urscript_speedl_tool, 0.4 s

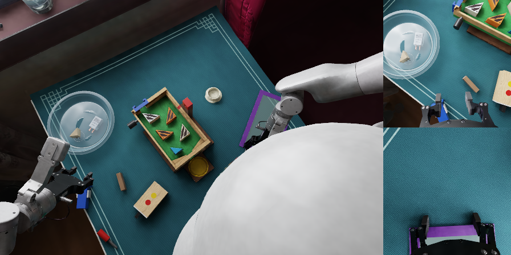R 228 903 150, -19 86 -47, -92 0 38, 71. L -301 720 64, 16 87 47, 94 0 -33, 40. Camera 916, 0 97 26, 100 0 0

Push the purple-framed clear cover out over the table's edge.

speedl(in_tool([-0.079, 0.000, -0.045, 0.00, 0.00, 0.00]), a=5) # right
rq_move(0) # right
speedl(in_tool([0.000, 0.000, 0.000, 0.00, 0.00, 0.00]), a=5) # left
rq_move(109) # left
